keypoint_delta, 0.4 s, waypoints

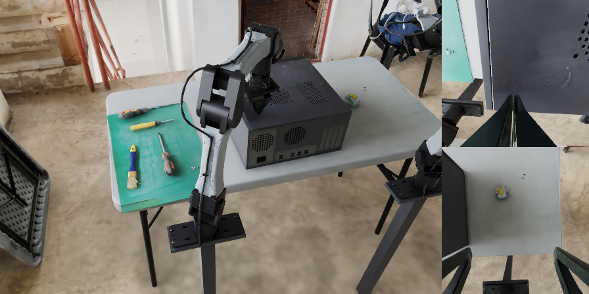R 608 604 1047, -10 90 43, 98 1 21, 98. L 109 702 899, 0 100 1, 92 -1 38, 4. Camera 906, 0 69 72, 100 0 0

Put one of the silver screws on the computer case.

L504512507494500494502499497
